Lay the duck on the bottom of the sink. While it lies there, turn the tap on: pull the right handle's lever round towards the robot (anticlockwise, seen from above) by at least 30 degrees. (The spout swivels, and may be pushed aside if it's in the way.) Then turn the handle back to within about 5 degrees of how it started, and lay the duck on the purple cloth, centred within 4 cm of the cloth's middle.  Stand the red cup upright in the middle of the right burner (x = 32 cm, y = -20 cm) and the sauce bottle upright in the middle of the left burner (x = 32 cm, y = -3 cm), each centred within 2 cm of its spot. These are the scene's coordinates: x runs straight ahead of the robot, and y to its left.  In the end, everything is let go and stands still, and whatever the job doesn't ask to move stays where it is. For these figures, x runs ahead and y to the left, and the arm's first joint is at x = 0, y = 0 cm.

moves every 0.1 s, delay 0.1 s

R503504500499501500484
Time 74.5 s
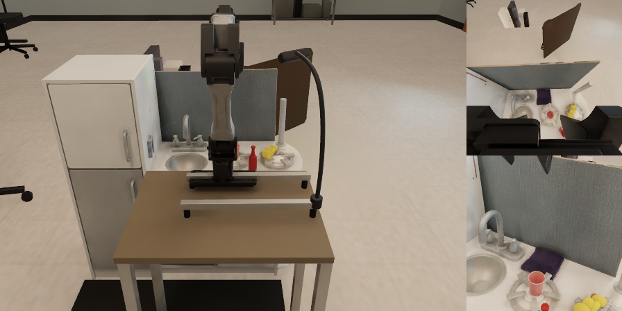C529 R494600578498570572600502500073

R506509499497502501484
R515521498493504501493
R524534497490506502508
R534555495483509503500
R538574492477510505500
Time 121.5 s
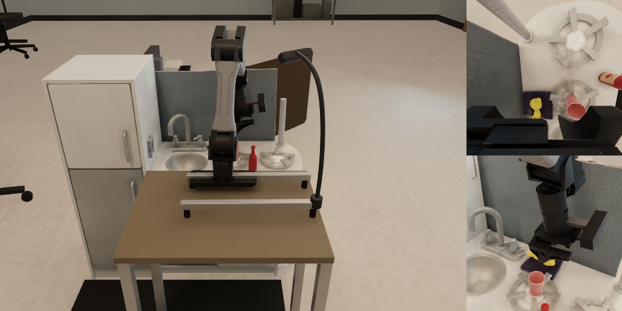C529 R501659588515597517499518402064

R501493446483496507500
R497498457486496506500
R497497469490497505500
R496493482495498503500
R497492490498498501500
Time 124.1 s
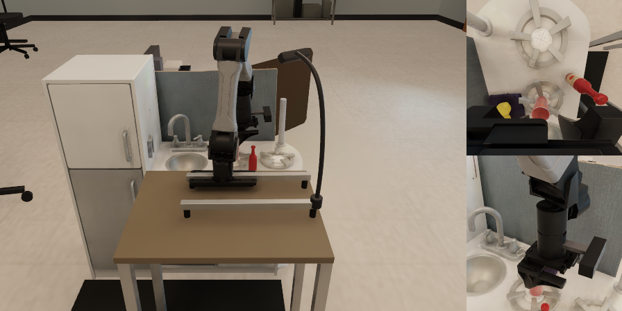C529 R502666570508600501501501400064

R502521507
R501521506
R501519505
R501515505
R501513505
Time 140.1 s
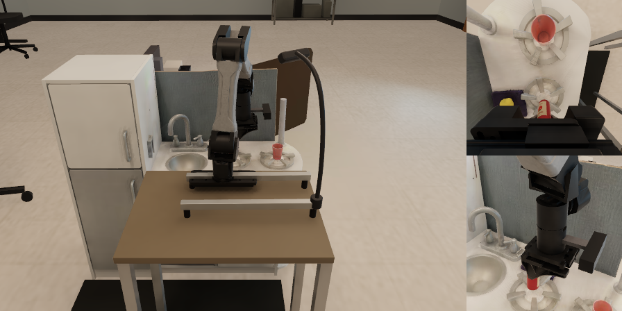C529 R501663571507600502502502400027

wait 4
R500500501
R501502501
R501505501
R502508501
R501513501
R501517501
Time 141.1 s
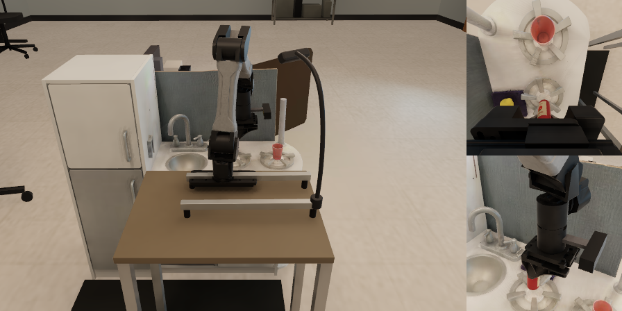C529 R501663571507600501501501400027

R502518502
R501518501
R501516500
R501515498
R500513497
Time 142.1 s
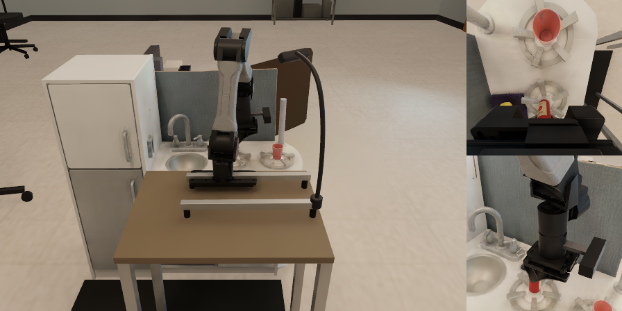C529 R501667572507600502501502400027

R501504498
hold
hold
hold
R501500501500500499528
R501501501500500499528
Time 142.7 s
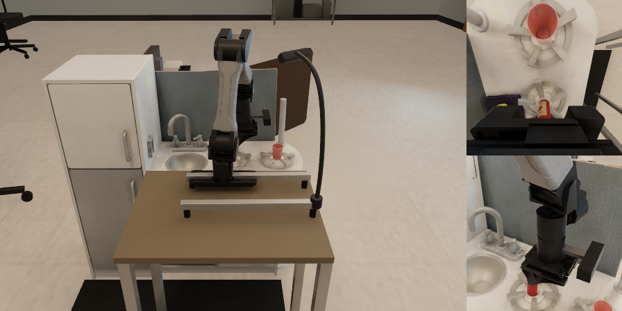C529 R501669571507600501501501400032

R501500501500500499522
hold
R499500497
R499500497
R499500497
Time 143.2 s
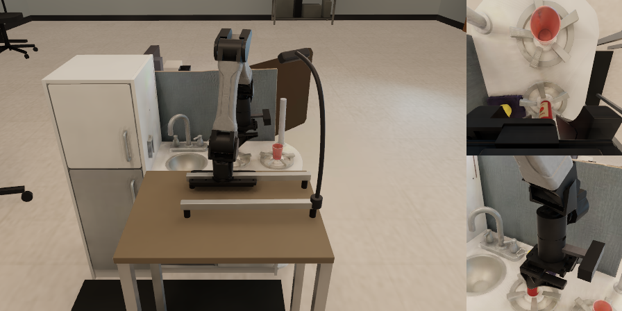C529 R501669572508600503501503400054

R499500497
R499495497
R499489497
R499474497
R499458499
R495440497
R491427497505500500500
R485432490504500500500
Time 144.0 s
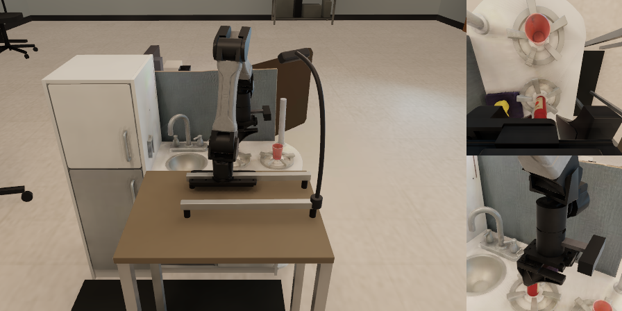C529 R501659570508600501501500400054

R481444482
R481462482
R485471485
R491479492
R494483497
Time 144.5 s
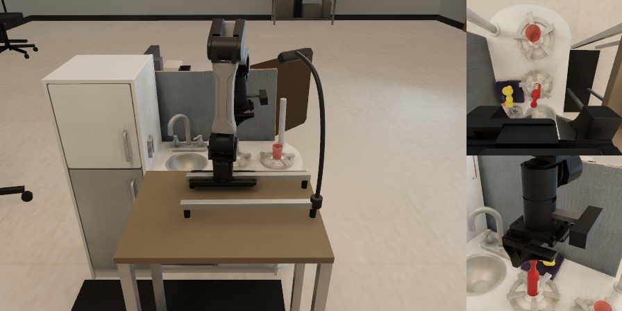C529 R497647564507600499501499400054

R495485500
R495485502504500500500
R495485503504500500500
R495485503504500500500
R496487503504500500500
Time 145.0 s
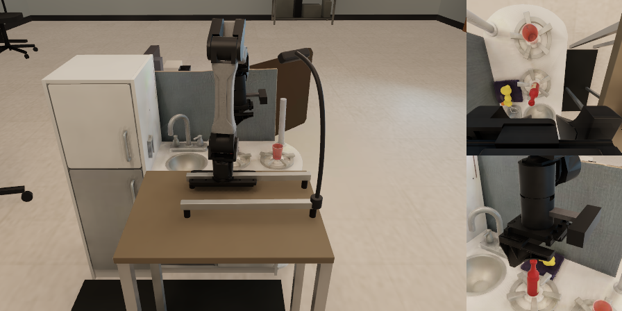C529 R496646563507600499501499400054

R498492503
R499495503
R500498503
R500498503
R499499502
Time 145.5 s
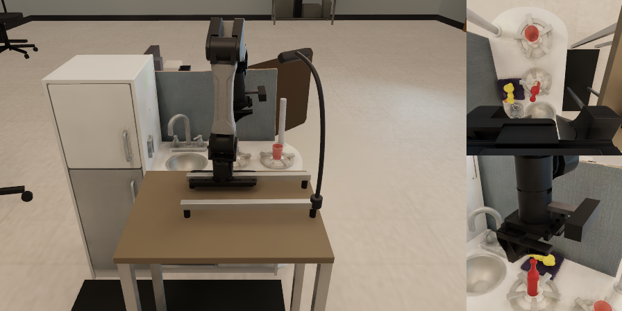C529 R496643564508600501501501400054

hold
hold
hold
hold
hold
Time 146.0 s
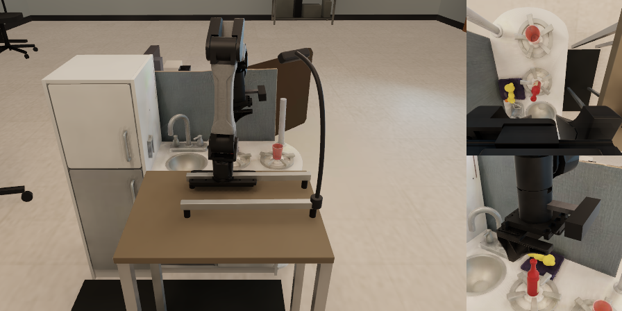C529 R496643564508600502501502400054

hold
hold
hold
hold
hold
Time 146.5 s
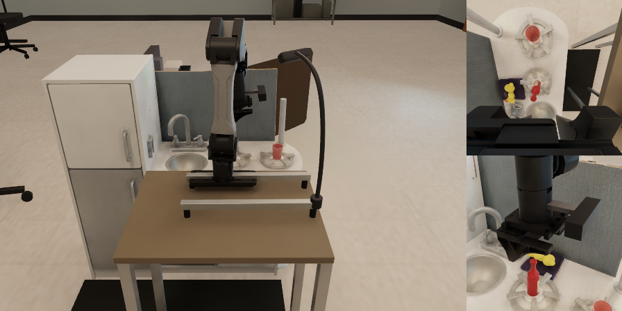C529 R496643564508600502501502400054

hold
hold
hold
hold
hold
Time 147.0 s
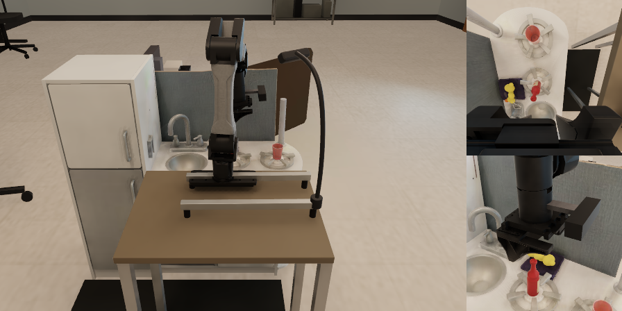C529 R496643564508600502501502400054

done
